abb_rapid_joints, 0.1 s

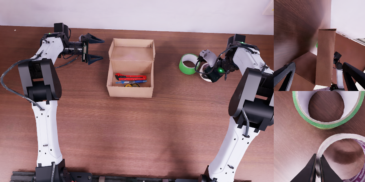R joints -14 130 101 -52 -20 -56, 468 -297 47, 20 31 -93, 71 -70 -8, 8. L joints 8 155 131 -49 71 -40, 560 182 85, 24 -92 -30, 45 -17 88, 80. Camera -4 -18 802, 45 3 -89, 5 -100 0
T_ROB_R: MoveAbsJ [-13.8,130.4,100.5,-52.0,-20.0,-56.1], vmax, fine, tool0;
T_ROB_R: g_MoveTo 8.4;
T_ROB_L: MoveAbsJ [8.4,155.3,130.5,-49.3,71.4,-39.8], vmax, fine, tool0;
T_ROB_L: g_MoveTo 79.5;

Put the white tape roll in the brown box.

T_ROB_R: MoveAbsJ [-15.0,123.1,108.0,-58.6,-20.4,-57.5], vmax, fine, tool0;
T_ROB_R: g_MoveTo 0.0;
T_ROB_L: g_MoveTo 80.2;
